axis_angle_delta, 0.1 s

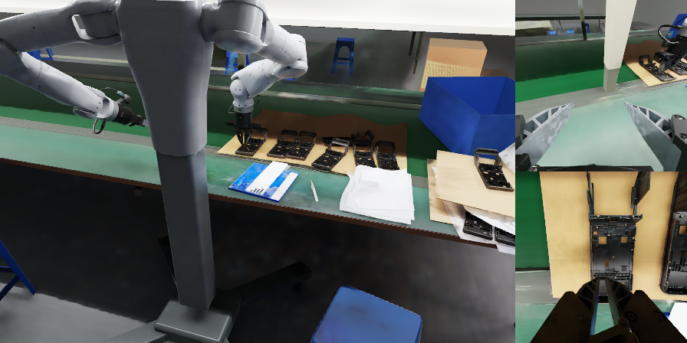R 406 -58 36, 0 0 -100, -4 -100 0, 8. L 248 304 146, 78 -21 -59, -26 -97 0, 83. Camera -923 -519 723, 83 25 -50, 29 -96 0

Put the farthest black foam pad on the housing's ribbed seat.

right position: -0.2 -0.1 -1.0; rotation: -0.33 0.65 0.68 0.4; gripper: 0.5
